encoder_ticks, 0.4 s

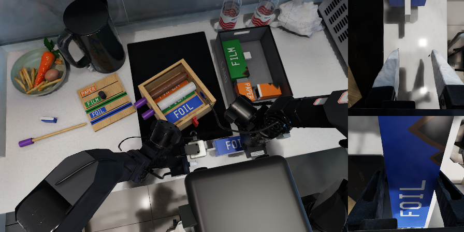R joints 33 99 -52 30 -10 126, 228 -198 66, -1 -1 -100, -100 5 1, 46. L joints -49 116 -54 -13 -17 43, 229 -39 52, -5 -65 -76, -100 6 1, 32. Camera 162 40 743, 29 -7 -96, -24 -97 0
2425,3179,1458,2394,1933,3479,46,1487,3373,1430,1899,1850,2541,32

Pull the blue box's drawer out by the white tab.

2473,3219,1457,2355,1925,3525,0,1488,3375,1427,1900,1850,2542,32
